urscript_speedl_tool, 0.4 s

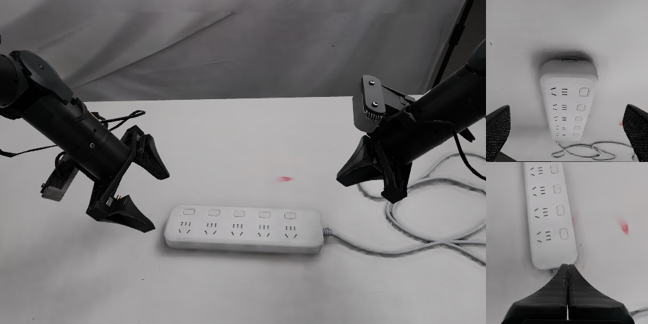R 139 341 332, -57 82 12, 23 2 97, 0. L -147 377 334, 51 86 -3, 4 1 100, 99. Camera 465, -2 68 73, 100 2 0

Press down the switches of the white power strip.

speedl(in_tool([-0.001, 0.000, -0.002, 0.01, 0.00, -0.02]), a=5) # right
rq_move(255) # right
speedl(in_tool([-0.001, 0.000, 0.000, 0.00, 0.00, 0.00]), a=5) # left
rq_move(1) # left
